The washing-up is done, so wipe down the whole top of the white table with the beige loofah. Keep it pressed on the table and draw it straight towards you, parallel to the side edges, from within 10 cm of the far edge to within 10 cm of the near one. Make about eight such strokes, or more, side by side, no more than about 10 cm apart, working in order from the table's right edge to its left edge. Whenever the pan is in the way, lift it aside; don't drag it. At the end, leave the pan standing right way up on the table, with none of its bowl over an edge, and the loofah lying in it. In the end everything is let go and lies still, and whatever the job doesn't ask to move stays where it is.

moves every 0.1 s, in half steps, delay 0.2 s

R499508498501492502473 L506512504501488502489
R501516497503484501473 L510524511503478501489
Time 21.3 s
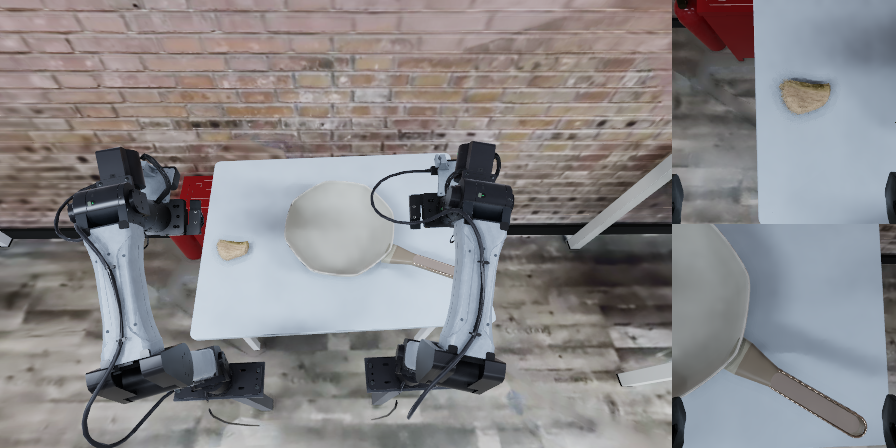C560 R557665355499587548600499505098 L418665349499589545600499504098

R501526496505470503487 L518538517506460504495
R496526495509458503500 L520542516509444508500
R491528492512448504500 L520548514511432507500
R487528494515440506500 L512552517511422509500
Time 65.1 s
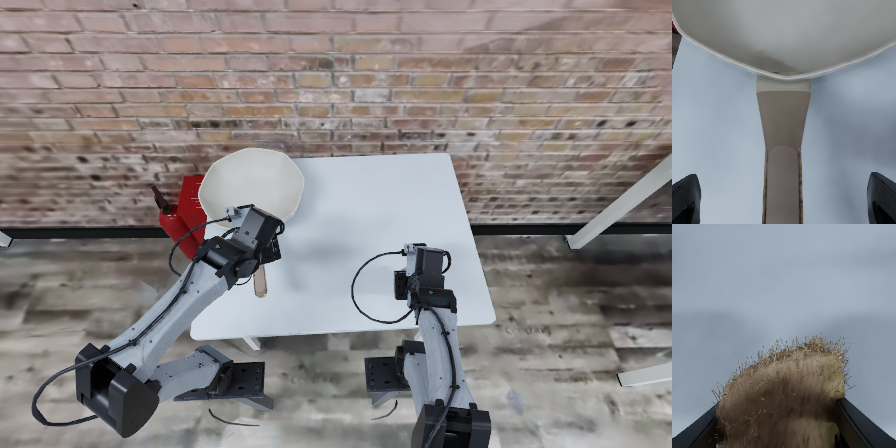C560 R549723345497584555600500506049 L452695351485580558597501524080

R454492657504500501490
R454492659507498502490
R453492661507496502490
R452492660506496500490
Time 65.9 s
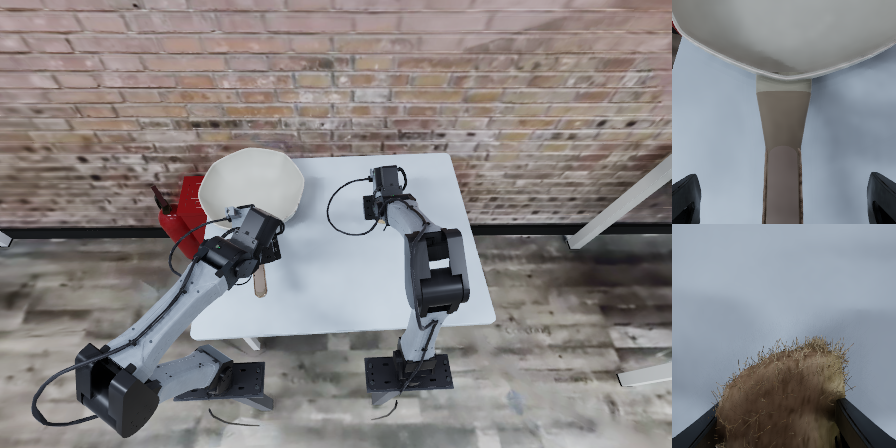C560 R532724402492582556599501513049 L452695351485580558597501524080

R476514660
R482518658
R490516632
R496514607
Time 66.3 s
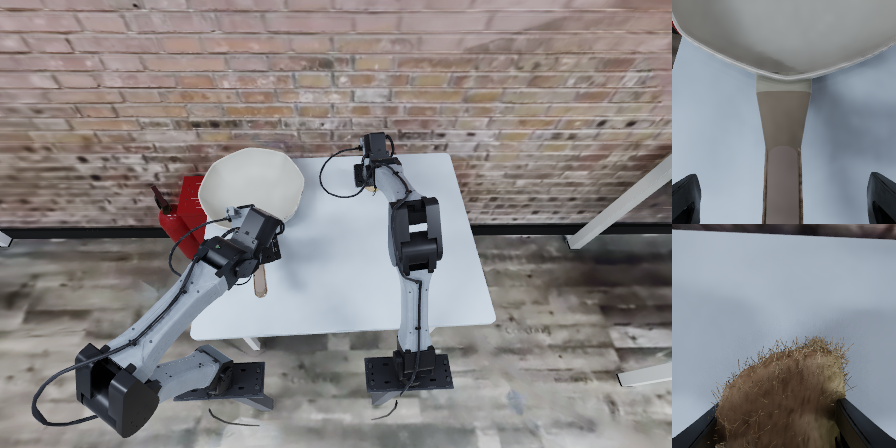C560 R527726431492582557599501514049 L452695351485580558597501524080

R503506560
R506500530506496500490
R506498504
R507498502
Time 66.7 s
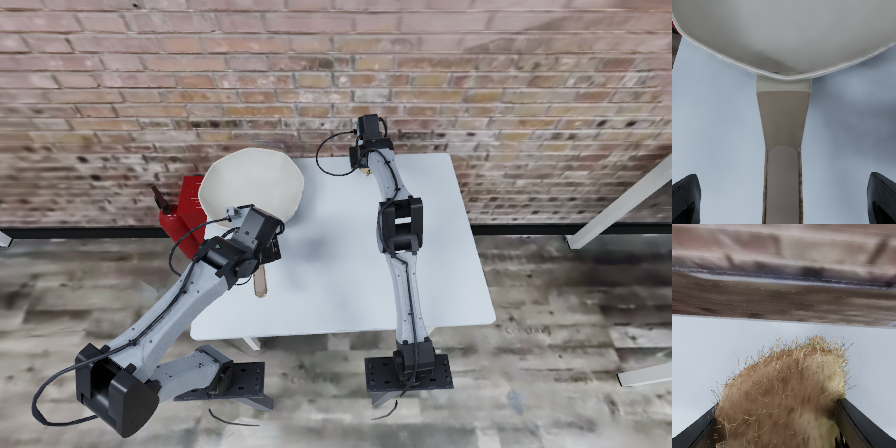C560 R524728447492581558599500514049 L452695351485580558597501524080

R509500497
R509500497
R507500496
R507500496
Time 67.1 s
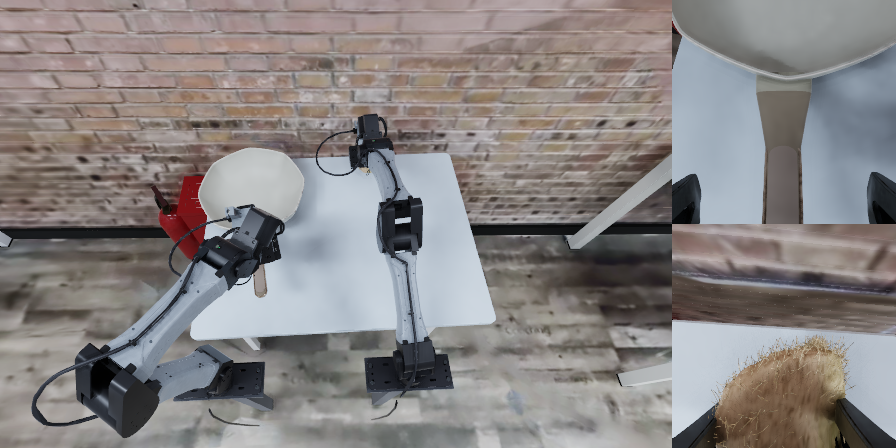C560 R524728448491580559599500515049 L452695351485580558597501524080

R508496497
R506488500
R503486501
R500486500
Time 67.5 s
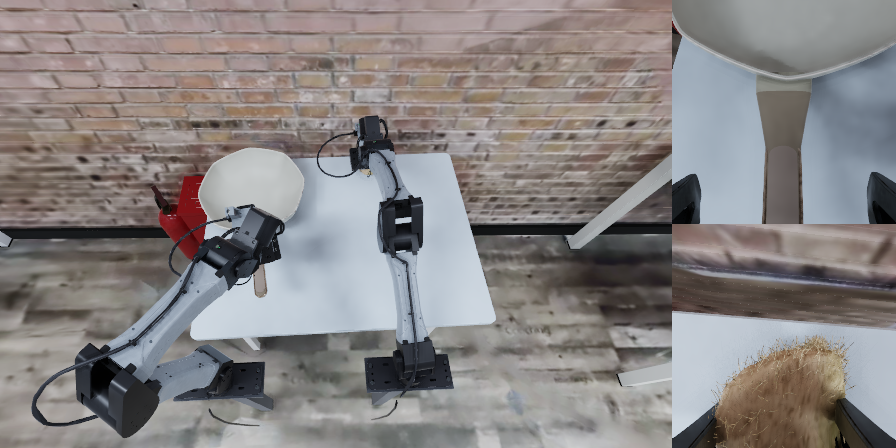C560 R525730447491581557599500516049 L452695351485580558597501524080

R498484501
R498484501
R499484503
R499488503
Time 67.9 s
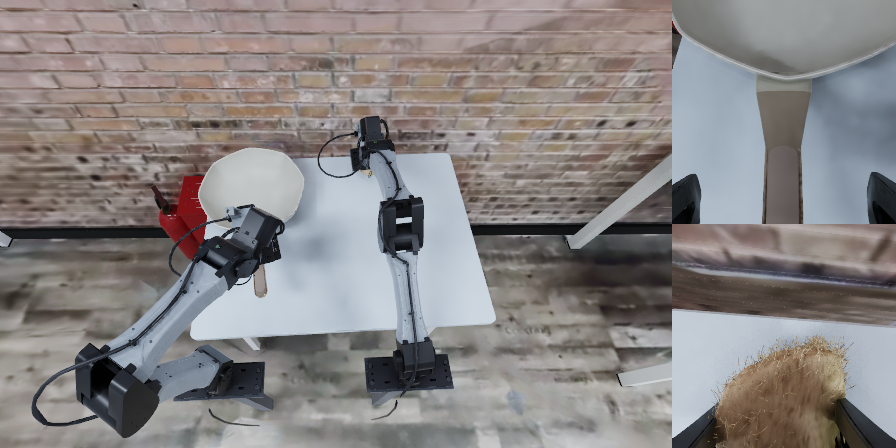C560 R525730447491582557599500516049 L452695351485580558597501524080

R499494503
hold
hold
R498518501 L497526505500500500491
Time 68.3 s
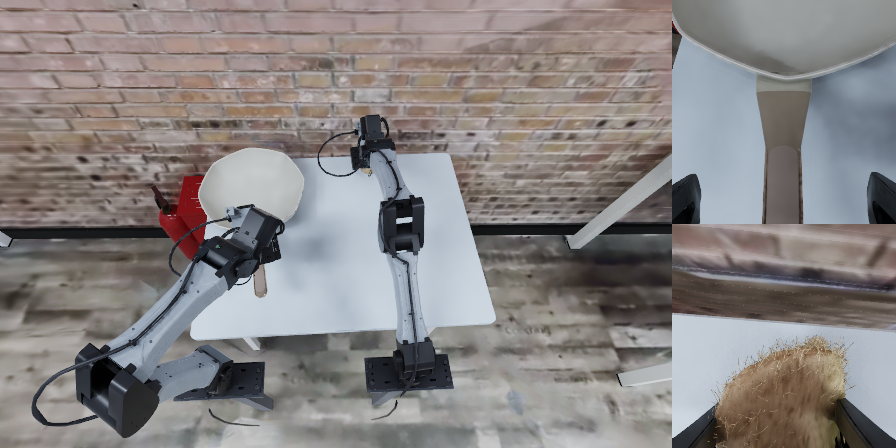C560 R525729447491581558599500516049 L452695351485580558597501524080

R498536501 L498550511500502500491
R499558496 L492584513497502503495
R501572491494500500490 L490606508493504504500
R499570492494500500490 L492604501489506506500
R501572489492500501490 L496596493487506504500
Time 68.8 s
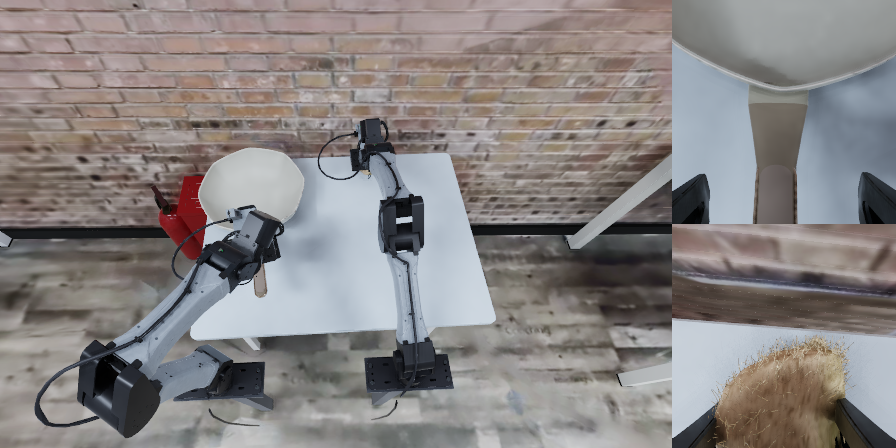C560 R525732448490579560599500516049 L452701355486577562597498525072

R502564463491502499490 L499582490489506504500
R504560435491502499490 L499574490491504503500
R506554392487502498490 L498556488491504503500
R508554367482502498490 L498540488492504501500
